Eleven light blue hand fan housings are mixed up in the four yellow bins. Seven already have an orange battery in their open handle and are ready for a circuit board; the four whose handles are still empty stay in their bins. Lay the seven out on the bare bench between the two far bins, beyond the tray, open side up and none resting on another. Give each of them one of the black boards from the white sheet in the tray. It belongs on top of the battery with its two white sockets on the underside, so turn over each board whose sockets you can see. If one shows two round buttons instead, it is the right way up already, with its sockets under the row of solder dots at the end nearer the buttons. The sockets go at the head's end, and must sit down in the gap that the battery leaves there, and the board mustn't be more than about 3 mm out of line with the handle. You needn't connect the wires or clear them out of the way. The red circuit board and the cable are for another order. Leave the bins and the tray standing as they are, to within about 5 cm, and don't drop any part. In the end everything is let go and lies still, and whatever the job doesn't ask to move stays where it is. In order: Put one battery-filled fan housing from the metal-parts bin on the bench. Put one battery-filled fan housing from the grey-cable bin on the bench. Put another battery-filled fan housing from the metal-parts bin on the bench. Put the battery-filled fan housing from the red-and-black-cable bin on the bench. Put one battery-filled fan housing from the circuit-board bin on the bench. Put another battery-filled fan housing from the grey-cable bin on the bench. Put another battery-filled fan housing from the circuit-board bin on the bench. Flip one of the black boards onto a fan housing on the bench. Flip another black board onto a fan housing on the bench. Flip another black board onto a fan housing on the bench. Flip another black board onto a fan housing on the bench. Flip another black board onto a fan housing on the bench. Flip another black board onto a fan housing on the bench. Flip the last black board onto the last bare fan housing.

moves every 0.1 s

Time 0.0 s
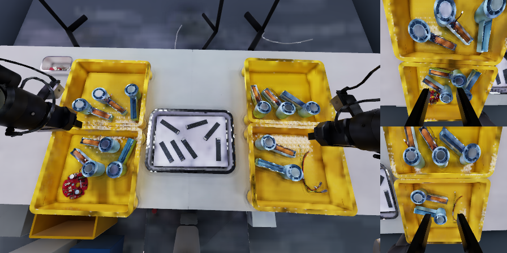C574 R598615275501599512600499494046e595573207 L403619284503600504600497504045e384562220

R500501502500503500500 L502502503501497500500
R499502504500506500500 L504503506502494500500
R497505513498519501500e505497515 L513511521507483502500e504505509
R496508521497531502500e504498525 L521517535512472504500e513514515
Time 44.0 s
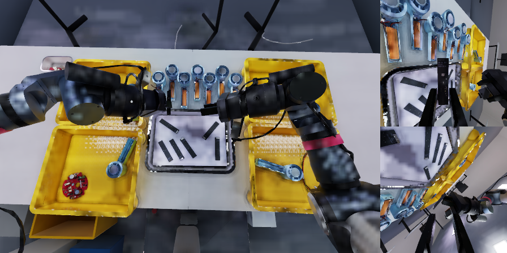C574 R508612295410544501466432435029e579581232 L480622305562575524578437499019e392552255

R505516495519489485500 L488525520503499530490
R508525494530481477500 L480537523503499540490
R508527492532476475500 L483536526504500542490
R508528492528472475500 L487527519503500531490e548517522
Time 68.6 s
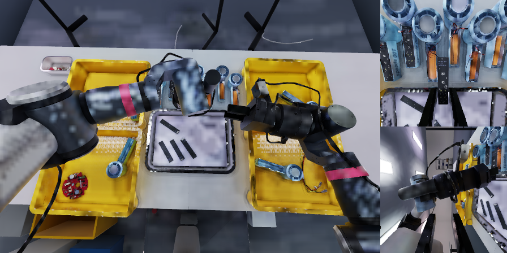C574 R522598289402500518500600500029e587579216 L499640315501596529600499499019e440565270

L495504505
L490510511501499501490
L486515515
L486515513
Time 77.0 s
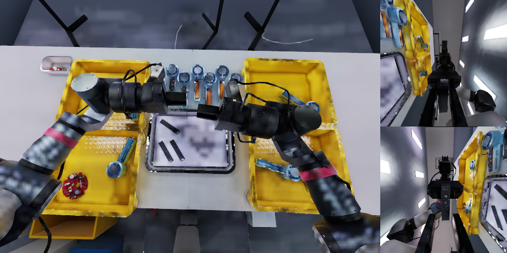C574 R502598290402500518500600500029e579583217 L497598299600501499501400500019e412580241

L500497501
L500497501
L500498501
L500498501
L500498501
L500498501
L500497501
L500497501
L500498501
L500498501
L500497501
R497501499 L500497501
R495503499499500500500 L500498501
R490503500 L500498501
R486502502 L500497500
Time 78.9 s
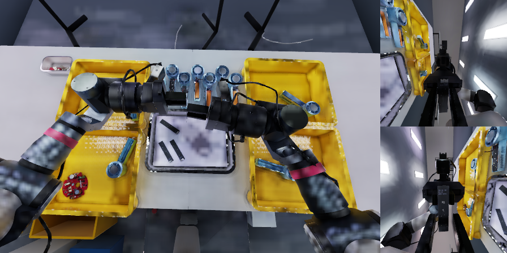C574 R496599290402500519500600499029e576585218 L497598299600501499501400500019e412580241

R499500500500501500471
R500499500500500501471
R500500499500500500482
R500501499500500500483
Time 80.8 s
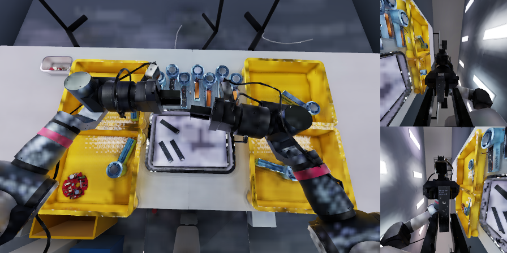C574 R499600290402505519505600499019e580583218 L491598299600502499502400502029e409578241

R529523514500502476490 L480522497489498518500
R535534521501503463490 L489532496483497528500
R540537525503502456490 L493540492481495535500
R542540526503502454490e524474533 L494541492481493536500
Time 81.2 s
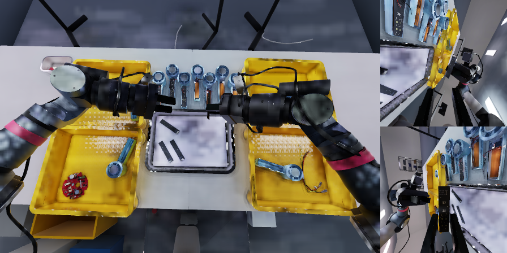C574 R515616299421557523558582497019e593574226 L486612298590543500541414530029e399570242

R524521517503501474490e507489519 L496526493489496524500
R523521516503500474490 L497524494491495522500
R518519511501500479490 L496523496492493519500e500492511
R523520518503500474490 L496524495492493522500e507495515
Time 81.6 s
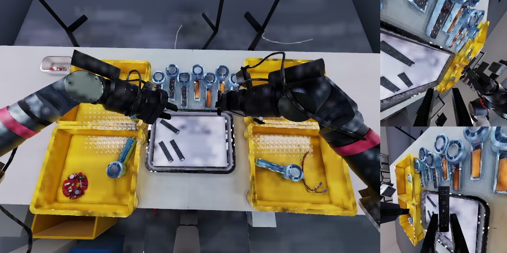C574 R526626305448581526584554499019e595570235 L485622296572570500561437547029e396564249

R519519511501501479490 L495522496491493520500
R521519516503500476490 L497524496493491523500
R516516511502500482490 L495522497495490519500
R518519514502500478490 L497528494494488525500
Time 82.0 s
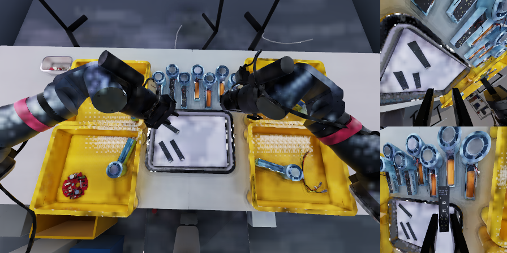C574 R535634310478593528597523499019e591569243 L483632295546589500568464564029e403564256

R523522515502501475490 L492538495492481535500
R514516512501500481490 L496537494494482535500
R506508507501500490490 L495527496497487526500
R500502503 L497518498500492517500
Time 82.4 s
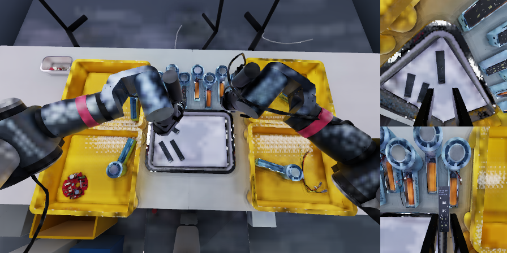C574 R541640314500595530600500499019e585570248 L481645293505600500558497581029e420568264

L497510500501495509500e516507499
L498504499500499503500e505505497
L497502500
L497502500
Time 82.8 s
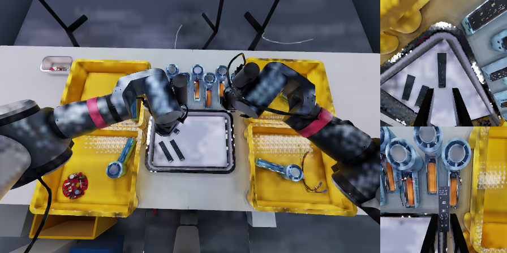C574 R541640314500595530600500499019e585570249 L481646293501600500556500583029e424569264

L497502500
L498501500
L498501500
L498501500
L498501500
L498502500
L498501500
hold
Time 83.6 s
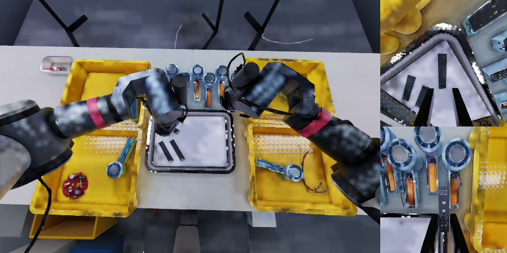C574 R541640314500595530600500499019e584570249 L480646293500600500556500583029e424569264

hold
R502502502
R504504504
R509510511
R513515516
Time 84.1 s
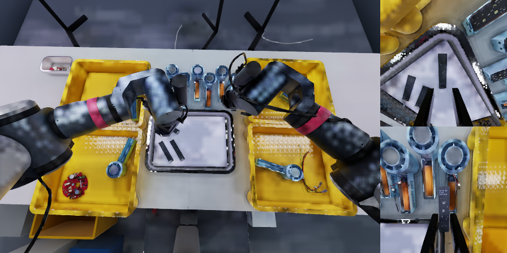C574 R544643317500595530600500499019e584570249 L480646293500600500556500583029e424569264

R514514516500499500490
R510511513
R506506508
R503503504
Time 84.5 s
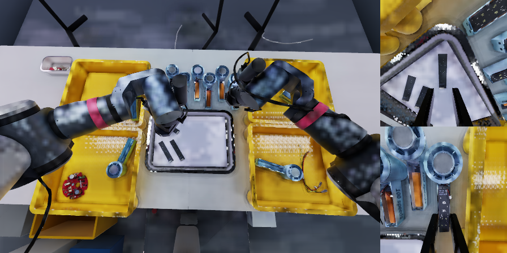C574 R548647322500595530600500499019e583570251 L480646293500600500556500583029e424569264

hold
hold
hold
hold
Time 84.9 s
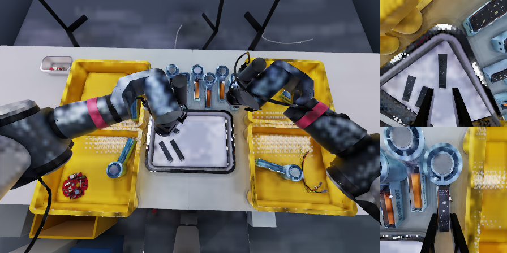C574 R548647322500595530600500499019e582569251 L480646293500600500556500583029e424569263

hold
hold
R499501500 L500504499
R499502501 L501508498500501500500
R500502502 L501517498
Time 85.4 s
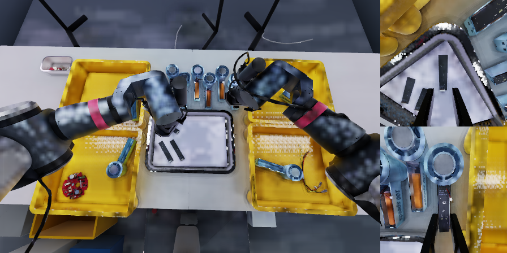C574 R548648323500595530600501499019e582570251 L480649293500600500557500582029e424570263

L501522499
L500518499
L501511499
R500500500500499500514 L502506500
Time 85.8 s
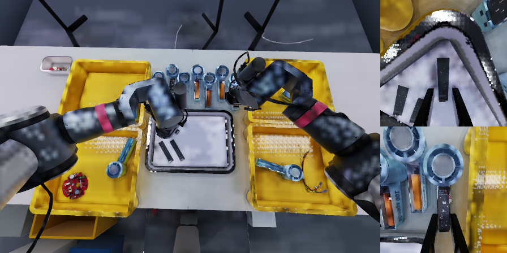C574 R548648323499595530600501500020e582570252 L480655293500600500557500582029e426572262

R500500500500499500510 L501504500
R501500500500500499506 L501502500500500499471
L501501500500500500471
L500501499500500500483
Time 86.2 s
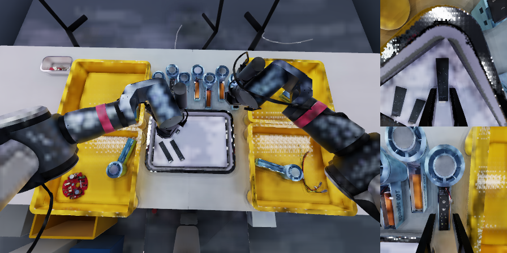C574 R548648323500595530600500501028e582569252 L480655293500600500557500582019e427572262

L500501499500500500483
L500502498500500500483
R500497499 L500502499
R500494498
R498485496500500503500 L500501498
R498478494500501505500 L500500499
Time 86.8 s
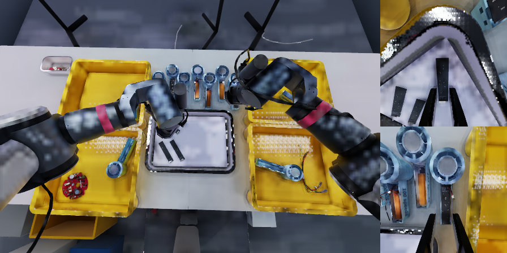C574 R547643322497595530600503501028e585569250 L480655293500600501557499582019e426572262

R487473487499501515500 L500492499
R475471480498500526500 L500485499499498499490
R467465473498499535500 L504479502499489492490
R461459469497499541500 L507477504499481486490
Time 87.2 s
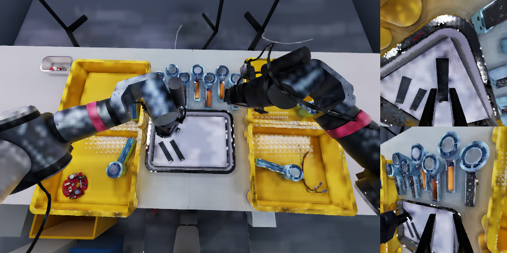C574 R533629312456586527589545501028e593568241 L481648293507600499547497588019e422571260

R460457468497499543500 L508473504496472479490
R460458469497499543500e498519459 L511469504493466474490
R459458468497498543500e483527460 L510468506488464473490e477511469
R458457468497498544500 L510468505484464472490e485514467
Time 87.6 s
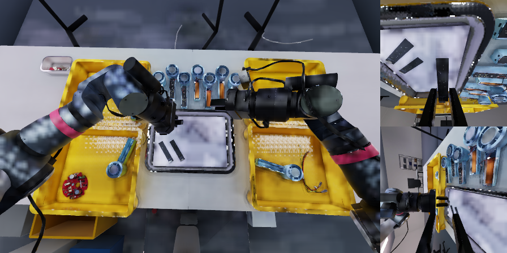C574 R514610299412542521543590501028e591575225 L485636294544590498498503600019e411574251

R464462472497499539500 L511467505480465472490
R469468475498499534500 L511466505478468472490
R480479484499499522500 L510466507474471472490
R490489492499500512500 L509467506471473472490
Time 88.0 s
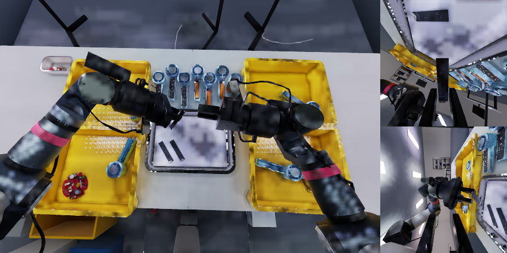C574 R503598290402503519503600499028e580583217 L490621296577563498465546581019e409578241

R497495498501500505500 L509467507469477473490
L509467506467480472490
L509467506464484472490
L509468505463488473490
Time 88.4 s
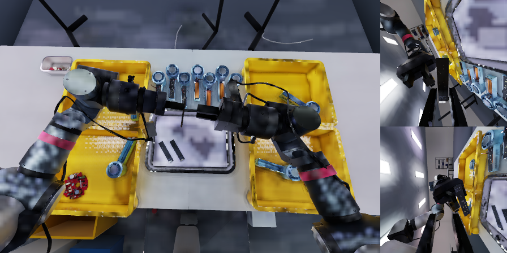C574 R502598289402500518500600500028e579583217 L494607297597526498476591535019e414582237

L508472506468492477490
L507476505473496480490
L505485504483498487490
L503492503492499493490
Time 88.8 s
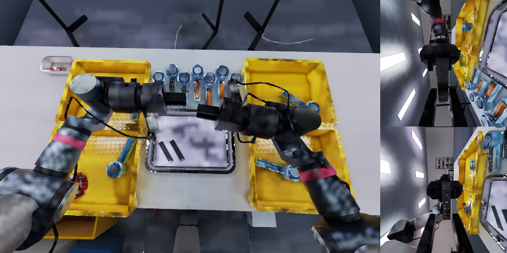C574 R502598290402500519500600500028e579583217 L497599299600502499498600502019e419584238

L501496502497500497490
L501498501
L500498501
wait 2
R498501501499501500500
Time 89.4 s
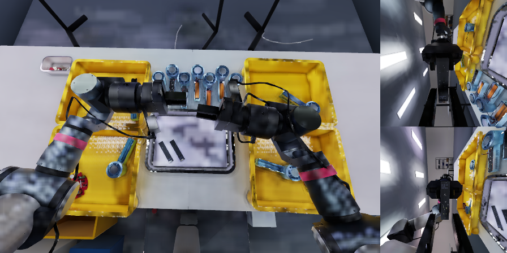C574 R502598290402500519500600500028e579584217 L497598299600500499500600500019e419584238

R496502502
R490502502
R486501503
R487500503
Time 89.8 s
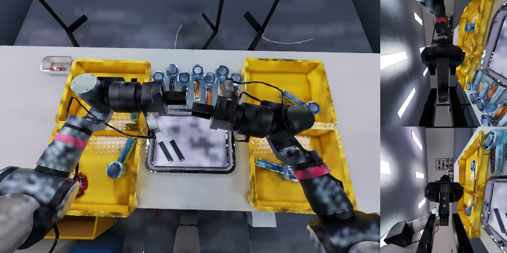C574 R498598291402500519500600500028e577584218 L497598299600500499500600500019e419584238

R489501502
R493501501
R497501500
R499501500498501500473
